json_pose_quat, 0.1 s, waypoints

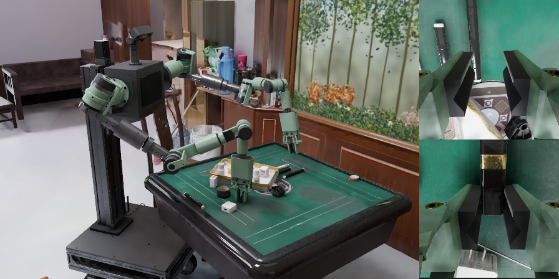R 532 -155 21, 0 0 -100, 100 -9 0, 17. L 699 210 131, 25 -16 -96, 80 -52 29, 24. Camera 936 -1678 866, -32 88 -34, 94 34 0
{"right": {"position": [0.532, -0.155, 0.021], "rotation": [0.000, -0.738, -0.674, 0.000], "gripper": 0.017}, "left": {"position": [0.699, 0.210, 0.131], "rotation": [0.129, 0.869, 0.472, 0.072], "gripper": 0.024}}

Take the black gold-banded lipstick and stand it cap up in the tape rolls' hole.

{"right": {"position": [0.532, -0.155, 0.036], "rotation": [0.002, -0.740, -0.672, 0.000], "gripper": 0.010}, "left": {"position": [0.697, 0.209, 0.127], "rotation": [0.128, 0.871, 0.469, 0.072], "gripper": 0.025}}
